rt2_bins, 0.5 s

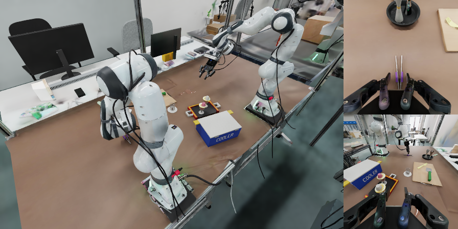R 414 -225 216, -14 81 -57, 99 16 0, 45. L 435 527 50, 31 -2 -95, -7 -100 0, 49. Camera -352 753 964, 55 -46 -70, -64 -77 0

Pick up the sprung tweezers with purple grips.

0 128 128 128 128 128 128 119 127 128 119 128 127 129 106
